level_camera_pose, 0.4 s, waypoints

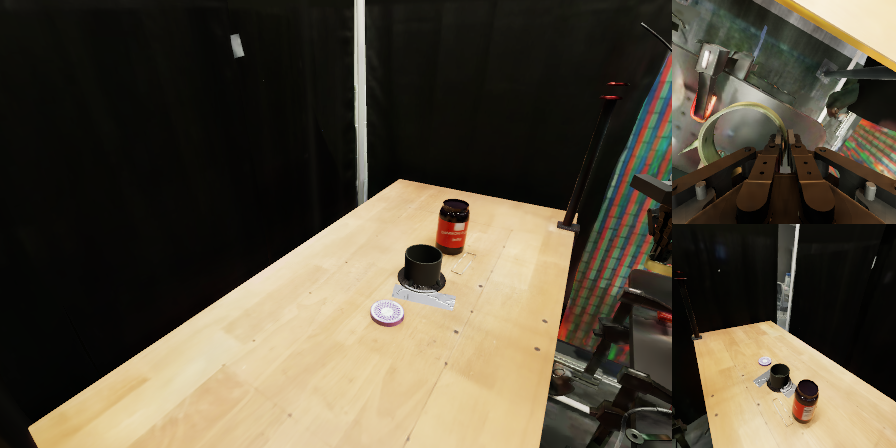R 670 395 578, 1 100 0, 15 0 99, 4. Camera 464, -1 47 88, 100 3 0
R667599394501600500515500599004

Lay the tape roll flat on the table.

R626600403503600507498493600000
